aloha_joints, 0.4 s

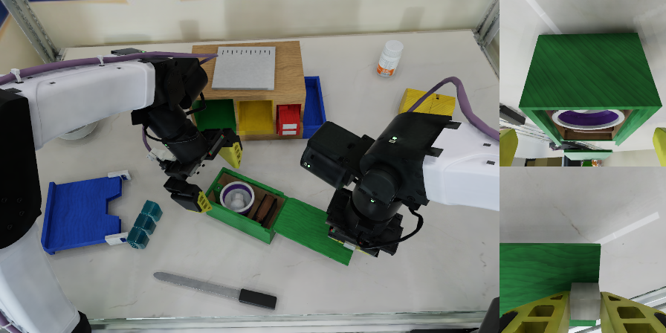R joints 49 84 57 -62 0 78, 156 -124 81, 0 1 -100, -47 -88 -1, 18. L joints -24 109 78 -62 31 -83, 271 89 79, -25 -44 -86, 88 -48 -1, 92. Camera -41 14 619, 54 4 -84, -1 -100 -5
[-0.413, 1.898, 1.361, -1.084, 0.537, -1.452, 0.99, 0.858, 1.469, 0.989, -1.087, -0.003, 1.358, 0.19]

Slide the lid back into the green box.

[-0.471, 1.917, 1.296, -0.960, 0.536, -1.508, 1.00, 0.859, 1.469, 0.989, -1.087, -0.003, 1.358, 0.00]
